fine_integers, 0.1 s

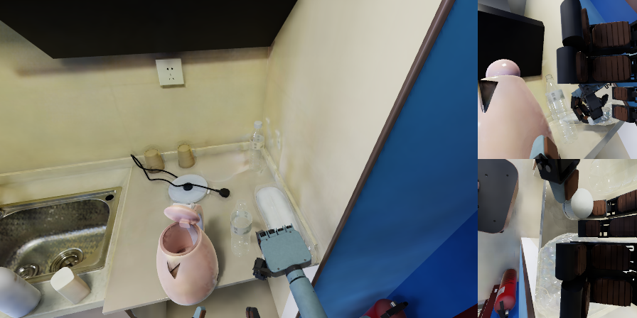R 397 -81 35, 2 0 -100, -98 18 -1, 21, tips -71 -78 103, -77 -117 113, -48 -112 104, -14 -81 61, 6 -92 53. L 240 44 93, 97 7 24, 3 -99 17, 96, tips -76 62 115, -97 170 112, -73 183 109, -12 82 60, 8 92 53. Base. Camera 57 1 685, 78 0 -63, 0 -100 0
39748,-8136,3482,-20088,23992,-139,2134,-7139,-7841,10279,-7662,-11688,11350,-4772,-11235,10412,-1404,-8120,6110,552,-9200,5308,23992,4385,9260,18776,2357,24130,9618,-7592,6178,11534,-9672,17025,11233,-7265,18276,10919,-1202,8192,6000,837,9163,5292,0,0,0

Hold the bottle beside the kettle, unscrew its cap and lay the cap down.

39693,-8150,2725,-20081,23985,-144,1849,-7106,-7833,10277,-7662,-11689,11349,-4781,-11258,10427,-1403,-8099,6059,551,-9184,5263,23987,4411,9241,18770,2355,24132,10014,-7540,6253,11490,-9644,16967,11249,-7239,18220,10938,-1202,8198,6014,837,9156,5271,-16,20,3
